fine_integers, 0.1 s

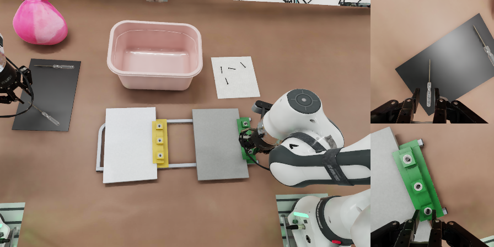R 225 -330 64, -4 -1 -100, -33 -94 3, 22. L 399 419 118, 0 0 -100, 80 -60 1, 27. Camera 10 -9 859, 37 -11 -92, -4 -99 10
22473,-33043,6400,30784,-5178,-595,2239,39861,41906,11752,28023,14082,22,2689

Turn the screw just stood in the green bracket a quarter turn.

22610,-33419,5800,30776,-4873,-304,2237,39865,41910,11753,28025,14086,23,2733
